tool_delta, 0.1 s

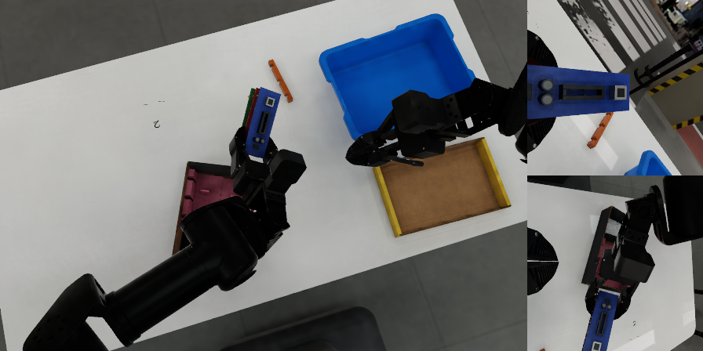R 157 756 218, -65 75 -13, -19 0 98, 0. L -23 901 301, -10 46 88, 88 46 -14, 45. Camera 1024, 0 97 24, 100 0 0

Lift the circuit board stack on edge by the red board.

L513503472502520532486
